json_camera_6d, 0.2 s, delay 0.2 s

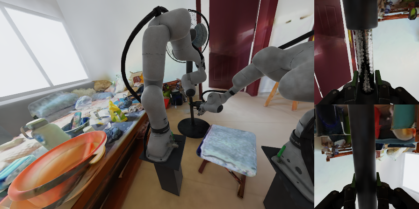R 388 -16 1103, -40 -16 90, -88 34 -33, 36. L 342 -226 1012, 27 -41 87, -94 6 32, 35. Camera 883, -20 -90 -39
{"right": {"position": [0.388, -0.016, 1.103], "rotation": [0.257, 0.926, 0.275, -0.879, 0.342, -0.331], "gripper": 0.036}, "left": {"position": [0.342, -0.226, 1.012], "rotation": [0.181, 0.910, 0.372, -0.944, 0.056, 0.324], "gripper": 0.035}}

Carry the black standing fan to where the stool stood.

{"right": {"position": [0.287, -0.078, 1.059], "rotation": [0.216, 0.899, 0.380, -0.659, 0.422, -0.623], "gripper": 0.000}, "left": {"position": [0.241, -0.276, 0.941], "rotation": [0.209, 0.856, 0.472, -0.965, 0.258, -0.040], "gripper": 0.000}}
